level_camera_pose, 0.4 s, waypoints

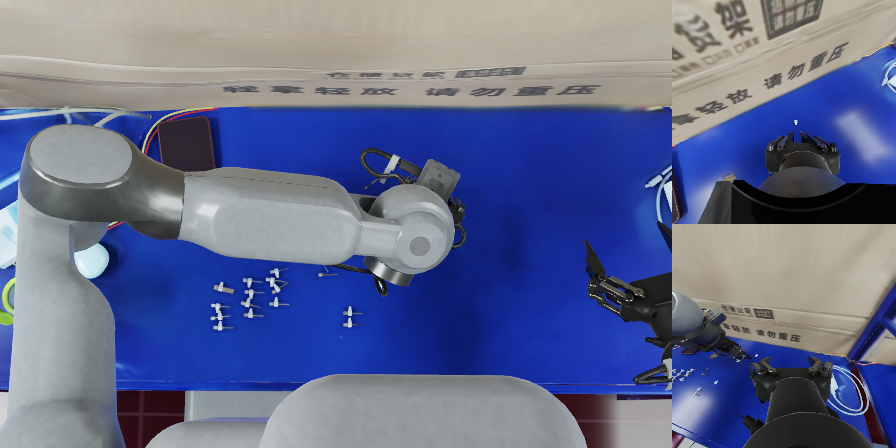R 339 1104 187, -19 57 80, 97 -2 25, 89. L 138 1274 277, 21 90 38, 89 -1 -46, 18. Camera 1301, 0 98 18, 100 0 0
R585776297481557580597498525089 L535819319521590538589499454018

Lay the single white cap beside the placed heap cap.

L537819324520590539589500454018
